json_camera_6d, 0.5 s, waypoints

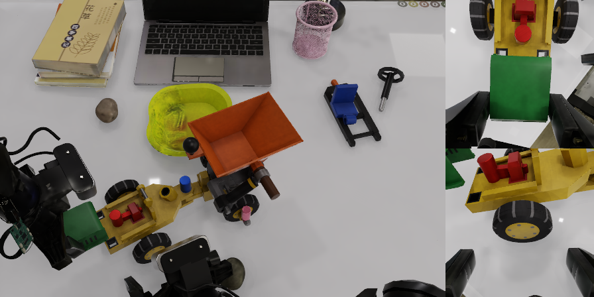R -94 192 711, -56 -19 81, 82 -29 50, 89. L -231 119 666, 18 46 87, 51 71 -48, 54. Camera 726, 0 -56 -83
{"right": {"position": [-0.094, 0.192, 0.711], "rotation": [-0.138, -0.940, -0.312, 0.819, -0.285, 0.498], "gripper": 0.089}, "left": {"position": [-0.231, 0.119, 0.666], "rotation": [0.842, -0.530, 0.103, 0.509, 0.715, -0.480], "gripper": 0.054}}

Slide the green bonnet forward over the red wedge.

{"right": {"position": [-0.093, 0.172, 0.702], "rotation": [-0.061, -0.929, -0.366, 0.829, -0.251, 0.500], "gripper": 0.090}, "left": {"position": [-0.231, 0.119, 0.666], "rotation": [0.841, -0.530, 0.103, 0.509, 0.715, -0.479], "gripper": 0.013}}
